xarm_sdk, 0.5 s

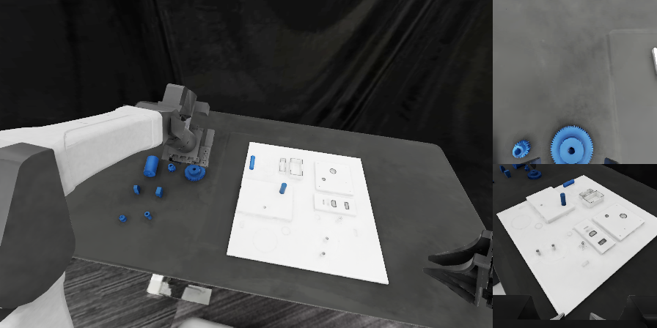R 287 -334 116, 48 64 -59, 79 -61 -2, 30. L 475 227 58, 51 0 -86, -1 -100 0, 73. Camera 128 34 548, 61 6 -79, 17 -98 5
right.set_servo_cartesian([287.0, -334.4, 116.1, -177.8, -53.6, 50.3])
right.set_gripper_position(342)
left.set_servo_cartesian([475.0, 226.6, 58.1, -179.8, -30.6, -0.4])
left.set_gripper_position(839)

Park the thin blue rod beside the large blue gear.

right.set_servo_cartesian([287.0, -334.4, 116.4, -178.0, -53.6, 50.4])
left.set_servo_cartesian([534.7, 74.7, 69.6, -182.3, -41.3, 4.6])
left.set_gripper_position(456)
